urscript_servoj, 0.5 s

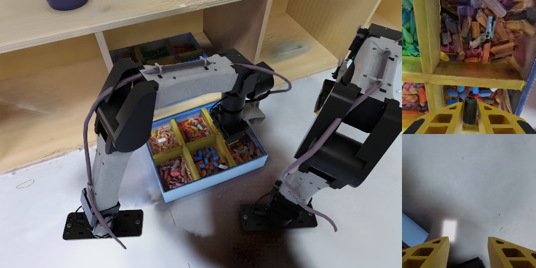R joints -36 79 74 -76 -2 -11, 211 -376 186, 14 -6 -99, -42 -91 0, 34. L joints -59 116 101 -75 1 7, 198 -105 116, -1 0 -100, -91 -41 1, 11. Camera -207 -5 710, 57 -4 -82, -5 -100 1
servoj([-0.6313, 1.3859, 1.2899, -1.3277, -0.0289, -0.1918]) # right
rq_move(163) # right
servoj([-1.0347, 2.0316, 1.7656, -1.3093, 0.0143, 0.1142]) # left
rq_move(224) # left

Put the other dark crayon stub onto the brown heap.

rq_move(164) # right
servoj([-1.0730, 2.2046, 1.7868, -1.1844, 0.0004, 0.1644]) # left
rq_move(255) # left
